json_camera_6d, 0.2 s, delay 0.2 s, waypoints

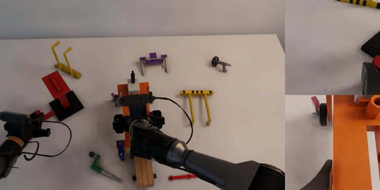R -17 67 790, -9 -14 99, 99 -10 7, 83. L -351 70 870, 15 -52 84, 99 14 -9, 16. Camera 813, 0 -54 -84
{"right": {"position": [-0.017, 0.067, 0.790], "rotation": [-0.083, -0.985, -0.150, 0.993, -0.095, 0.075], "gripper": 0.083}, "left": {"position": [-0.351, 0.070, 0.870], "rotation": [0.070, -0.841, -0.536, 0.987, 0.137, -0.086], "gripper": 0.016}}

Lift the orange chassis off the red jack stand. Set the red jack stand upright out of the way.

{"right": {"position": [-0.009, 0.073, 0.793], "rotation": [-0.081, -0.987, -0.139, 0.995, -0.089, 0.051], "gripper": 0.042}, "left": {"position": [-0.347, 0.067, 0.869], "rotation": [0.074, -0.834, -0.547, 0.984, 0.150, -0.095], "gripper": 0.000}}
